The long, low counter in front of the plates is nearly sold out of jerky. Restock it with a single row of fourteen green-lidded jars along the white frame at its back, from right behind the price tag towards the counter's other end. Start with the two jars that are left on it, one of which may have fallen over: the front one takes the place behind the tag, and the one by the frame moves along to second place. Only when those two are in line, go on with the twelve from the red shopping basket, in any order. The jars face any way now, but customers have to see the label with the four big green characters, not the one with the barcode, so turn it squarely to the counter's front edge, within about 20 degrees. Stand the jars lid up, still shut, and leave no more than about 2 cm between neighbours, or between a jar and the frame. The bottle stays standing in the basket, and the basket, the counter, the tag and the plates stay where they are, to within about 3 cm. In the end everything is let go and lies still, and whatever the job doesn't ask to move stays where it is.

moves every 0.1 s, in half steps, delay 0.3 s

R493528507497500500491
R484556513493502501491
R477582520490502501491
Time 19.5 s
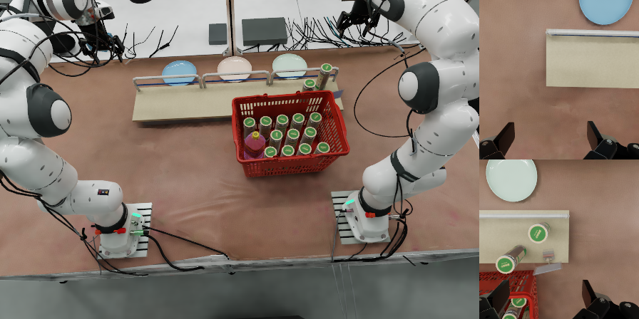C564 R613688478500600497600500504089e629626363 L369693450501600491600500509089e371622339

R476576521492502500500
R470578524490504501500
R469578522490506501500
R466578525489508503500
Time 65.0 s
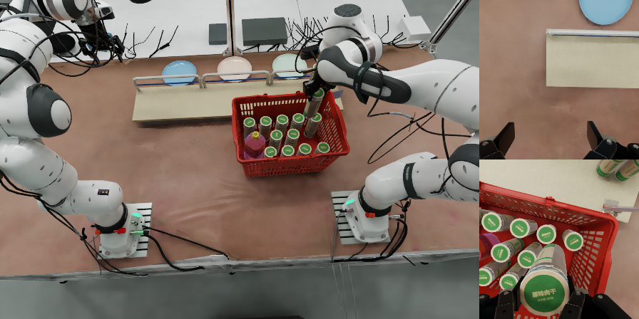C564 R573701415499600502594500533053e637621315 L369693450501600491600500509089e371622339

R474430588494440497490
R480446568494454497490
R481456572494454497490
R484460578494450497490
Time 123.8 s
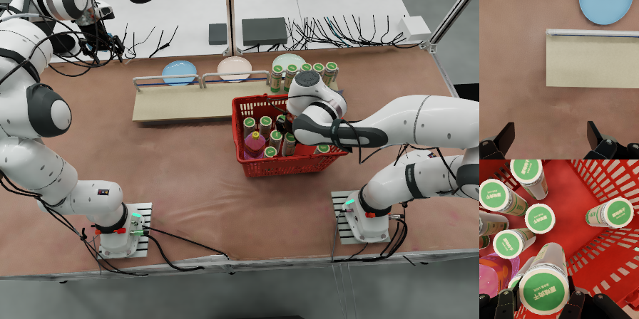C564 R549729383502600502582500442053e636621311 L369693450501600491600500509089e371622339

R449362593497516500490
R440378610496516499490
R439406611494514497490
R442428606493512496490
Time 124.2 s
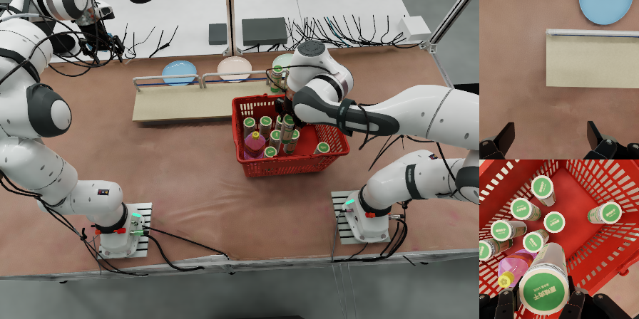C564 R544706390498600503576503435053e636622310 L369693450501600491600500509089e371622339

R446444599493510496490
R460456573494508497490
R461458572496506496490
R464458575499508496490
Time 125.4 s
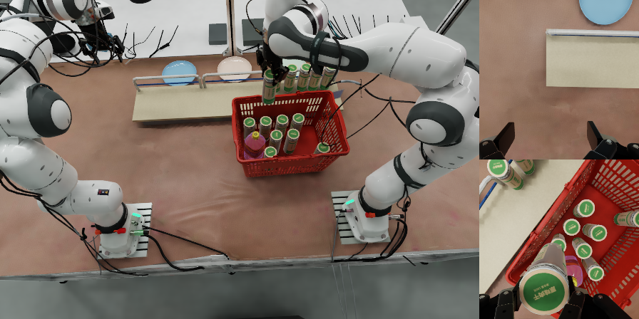C564 R526687425498600502565502424053e618621345 L369693450501600491600500509089e371622339

R471500590499508496490
R474498576500506497490
R476508578499506499490
R478516578500508497490
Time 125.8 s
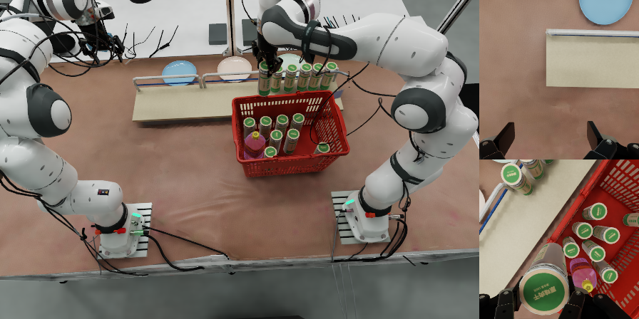C564 R522687436498600501561502421053e614625355 L369693450501600491600500509089e371622339

R480522585499510496490
R484518569499508496490
R486526571500508497490
R488536571501508496490
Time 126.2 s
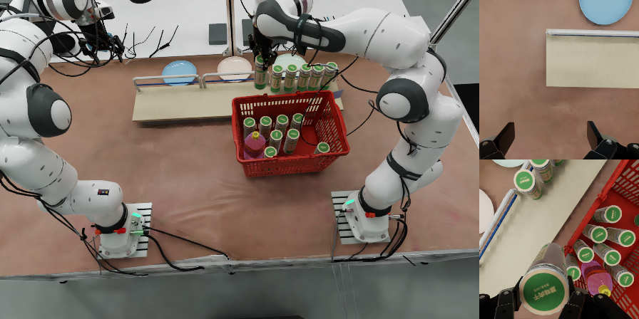C564 R519691447497600501558502419053e609630365 L369693450501600491600500509089e371622339

R491544573501508496490
R490532558501506496490
R491540559503506497490
R494546559504506496490
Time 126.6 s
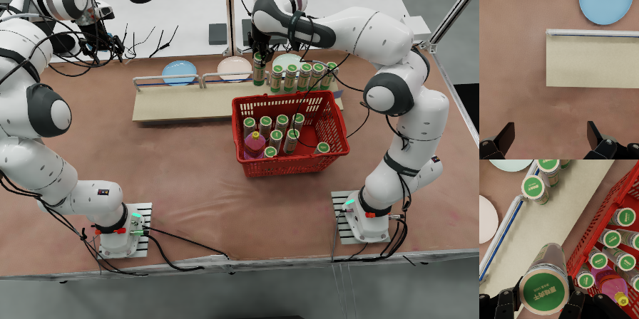C564 R518696456497600500555501416053e606636373 L369693450501600491600500509089e371622339

R497554565506508497490
R497542551504506496490
R500548548504506496490
R503552548504508496490
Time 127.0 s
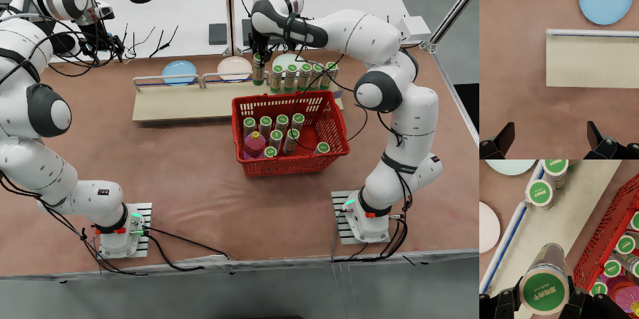C564 R519705466498600499551500414053e603642379 L369693450501600491600500509089e371622339

R507562552506508497490
R505548542506506497490
R511554540504506496490
R515560535504506496490
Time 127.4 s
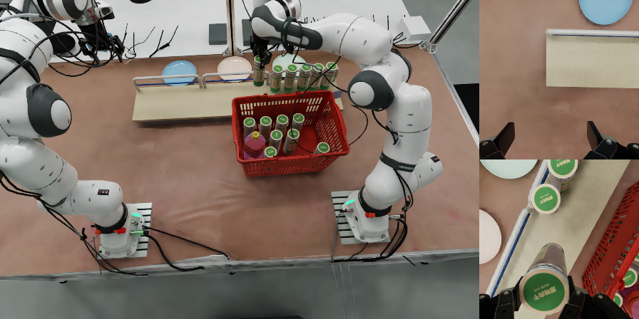C564 R520715472497600498547500412053e602647384 L369693450501600491600500509089e371622339

R521568538504506496490
R520556531504506496490
R521554527504504496490
R520546523504502496490
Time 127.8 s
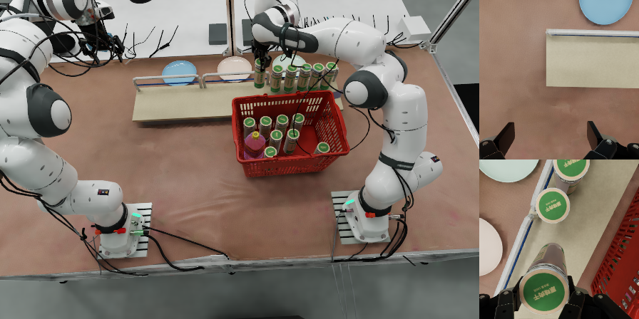C564 R521723477497600499544500410053e601650386 L369693450501600491600500509089e371622339

R520540520
R518534516504500496490
R517528514504500496490
R513516510503498494490
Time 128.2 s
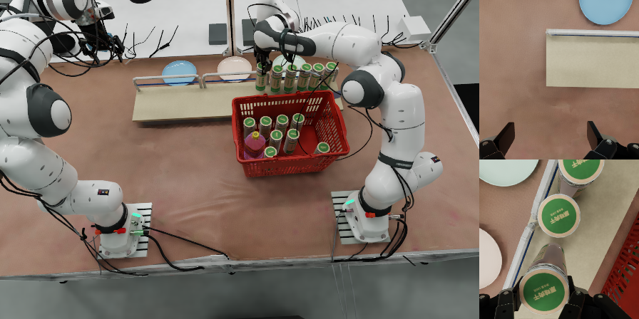C564 R524734482497600499541500409053e601653389 L369693450501600491600500509089e371622339

R511512509503498494490
R510510507504498496490
R510510510504498496490
R510510510504498496490
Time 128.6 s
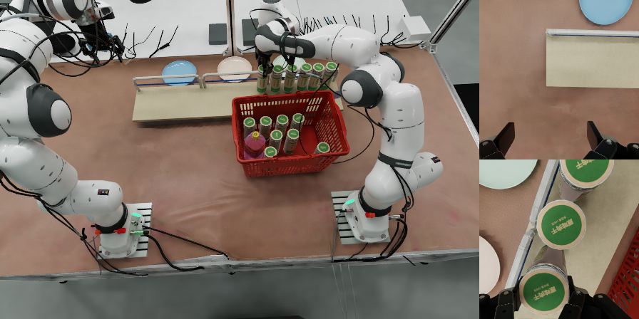C564 R525739484497600499540500408053e602654390 L369693450501600491600500509089e371622339

R513512510504496496490
R513512510504496496490
R510508507504496496490
R508504506503496494490
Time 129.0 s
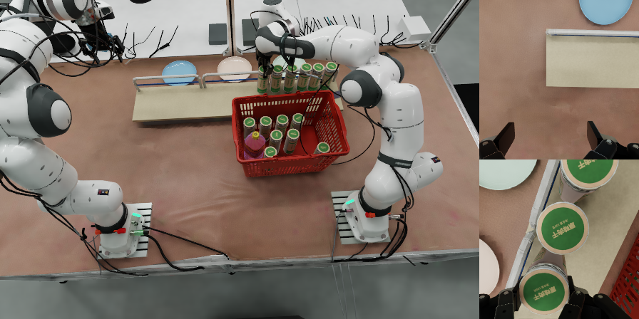C564 R526742485497600499539500408053e602655391 L369693450501600491600500509089e371622339

R507500504503496494490
R507500504503496494490
R507498504503496494490
R507500504503496494490
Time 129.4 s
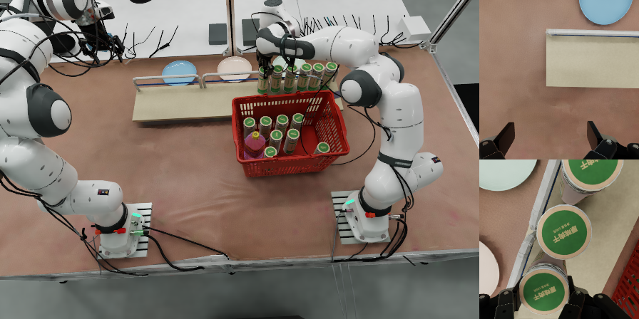C564 R526743485496600499539501408053e602655391 L369693450501600491600500509089e371622339

R507498504503496494490
R504498501501496496490
hold
hold
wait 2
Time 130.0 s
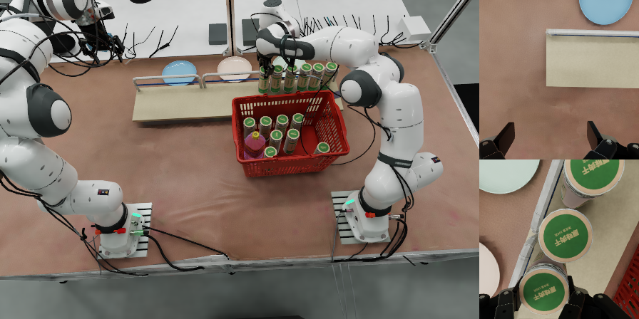C564 R527743486498600500540501408053e602655391 L369693450501600491600500509089e371622339

hold
hold
hold
R496498501
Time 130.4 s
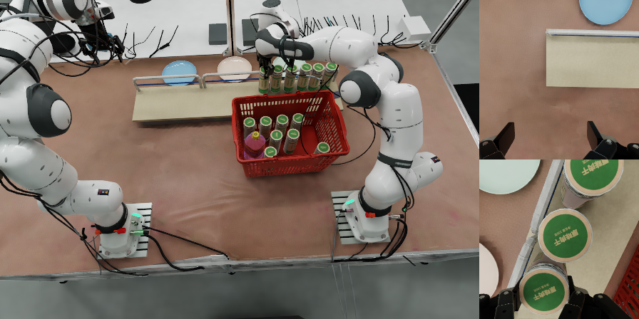C564 R527743485499600500541501409053e601655391 L369693450501600491600500509089e371622339

R496498501
hold
hold
hold
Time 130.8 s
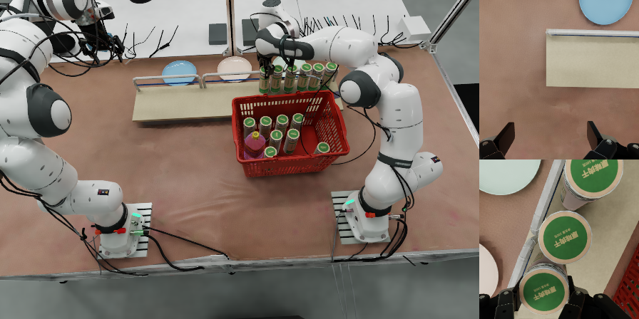C564 R528743486499600500541501409053e601655391 L369693450501600491600500509089e371622339

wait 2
R499502499500500500517
R499500499500500500517
R499500499500500500517
R499500499501500501514
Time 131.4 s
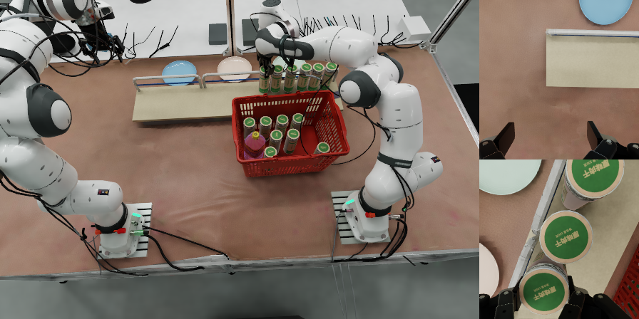C564 R527743486499600500541501409053e601656391 L369693450501600491600500509089e371622339

hold
R500502497
R500502497
R500502497
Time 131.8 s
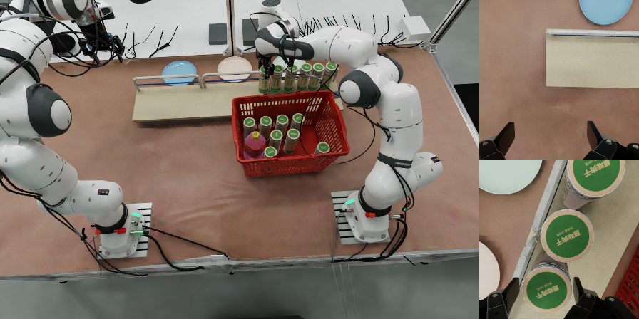C564 R527743486499600501541501409070e601656391 L369693450501600491600500509089e371622339

R500502497
R500502497
R503502497
R503476497
R503450497
R510410487500498500500
R517380477499496499500
R534362449500488497500
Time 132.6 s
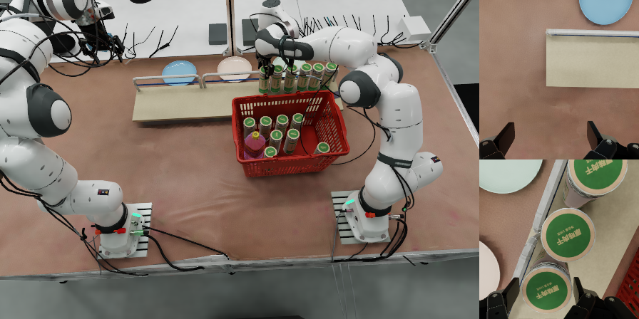C564 R527743486499600501541501409070e601656391 L369693450501600491600500509089e371622339

R547358425501482496500
R566374398500476494500
R581394375499476493500
R571434396497482494500
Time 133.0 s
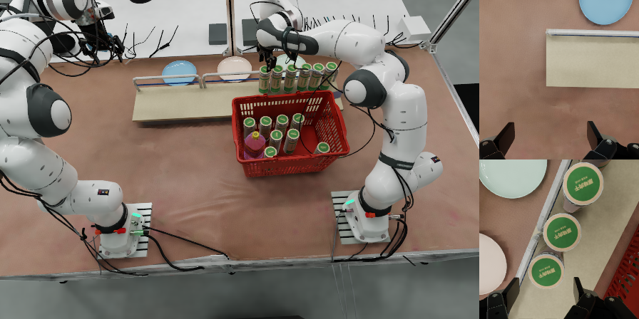C564 R528728484499600503544503410070e603649386 L369693450501600491600500509089e371622339

R568458401497486497500
R563474407497488497500
R560478410499486499500
R547482428499490501500
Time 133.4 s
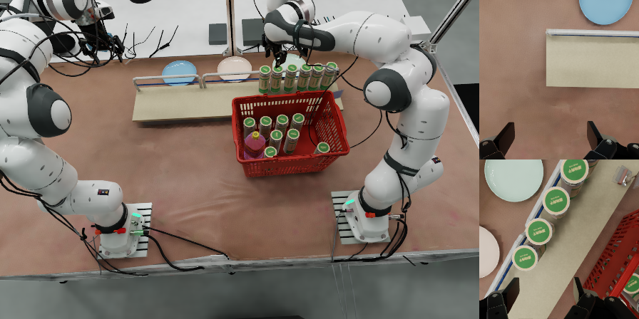C564 R536712471503600506554503416070e610636374 L369693450501600491600500509089e371622339

R548482424500490503500
R551482421500488503500
R557484413501486501500
R548486427501490501500
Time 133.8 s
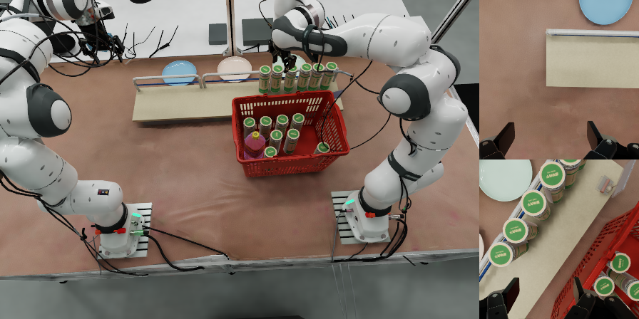C564 R543709461505600506560502420070e615628363 L369693450501600491600500509089e371622339

R550492422501490501500
R550500420501490501500
R554508413500488503500
R547506428500490503500
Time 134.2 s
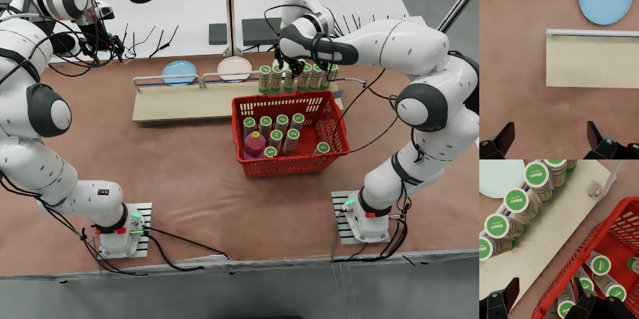C564 R549708451506600507566501425070e619623352 L369693450501600491600500509089e371622339

R547516431501490501500
R547526431501488501500
R546534430501488501500
R541550434501488501500
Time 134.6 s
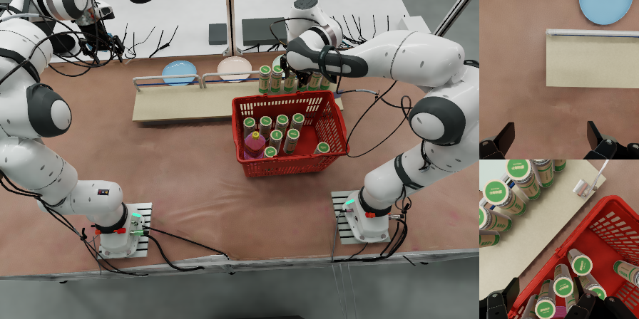C564 R555710441508599508570500428070e623620343 L369693450501600491600500509089e371622339

R536560439503488503500
R530564445501488504500
R521572456501492504500
R514576466500494506500
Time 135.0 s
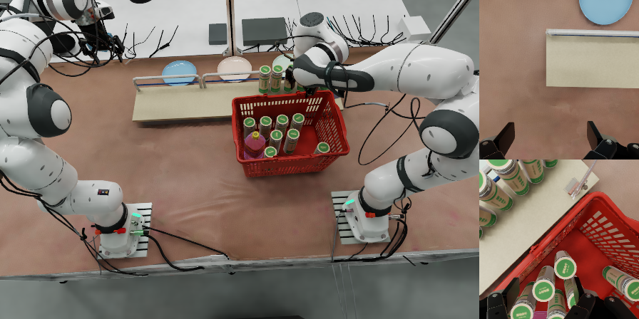C564 R562718432510599509575499434070e626619333 L369693450501600491600500509089e371622339

R506576475
R503560483
R497552492
R492546500
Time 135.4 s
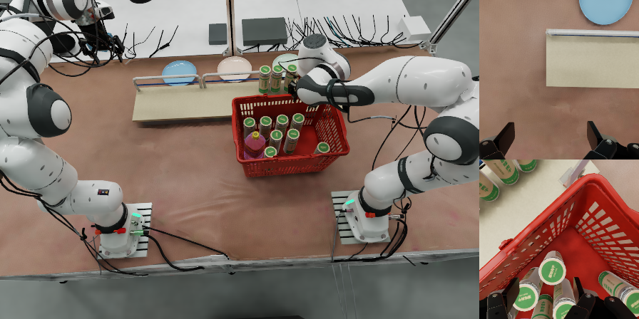C564 R565729426510599511578499437070e627619330 L369693450501600491600500509089e371622339

R490542504
R490538507
R493534510
R493526513
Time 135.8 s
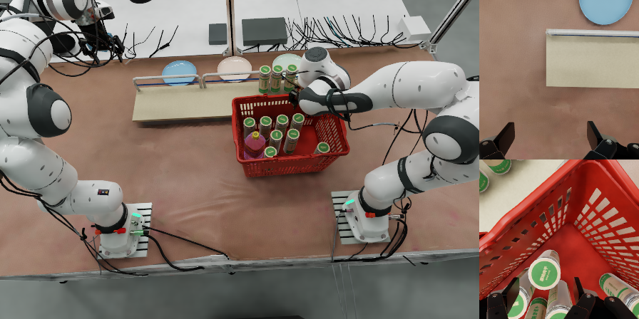C564 R567739423508599511579500439070e626619331 L369693450501600491600500509089e371622339

R496522513
R496518513
R497518514
R497518514
